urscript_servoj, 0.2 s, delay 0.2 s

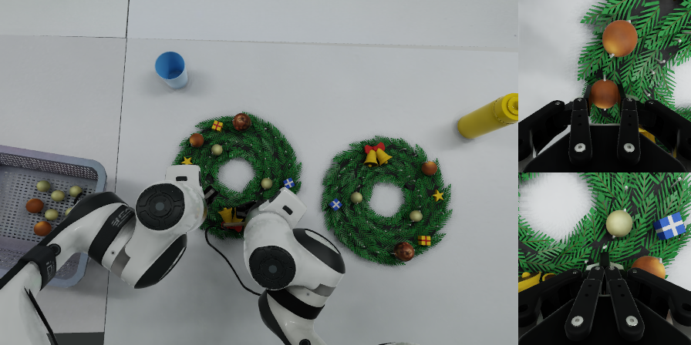R joints 49 15 -10 -126 -24 156 57, 486 -14 32, 35 4 -94, 8 -100 -2, 0. L joints -13 6 -21 -130 4 137 -82, 457 140 40, 1 0 -100, 74 -67 0, 34. Camera 435 1 867, 15 -1 -99, 2 -100 1
servoj([0.8534, 0.2534, -0.1741, -2.1959, -0.4130, 2.7251, 1.0035]) # right
rq_move(255) # right
servoj([-0.2297, 0.1010, -0.3734, -2.2745, 0.0781, 2.3842, -1.4293]) # left
rq_move(156) # left

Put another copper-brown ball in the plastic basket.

servoj([0.8502, 0.2747, -0.1780, -2.2003, -0.4147, 2.7319, 1.0073]) # right
rq_move(254) # right
servoj([-0.2264, 0.0070, -0.3771, -2.2233, 0.0253, 2.2406, -1.3913]) # left
rq_move(157) # left
